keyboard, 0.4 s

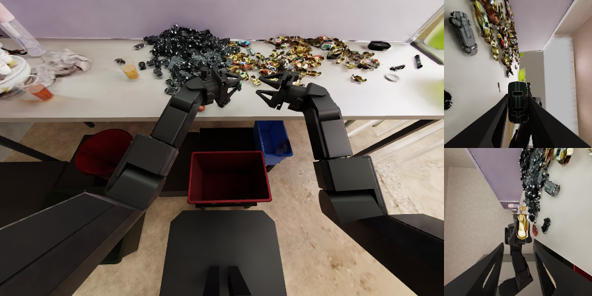R 139 313 418, -89 5 44, 6 100 2, 51. L 63 327 455, 87 8 48, 10 -99 -2, 31. Base. Camera 424, 2 87 49, 100 -2 0

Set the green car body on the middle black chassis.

R> d9 f1 w10 i5 q4 l13 z4 L> a18 f1 w1 i6 e5 j14 x3
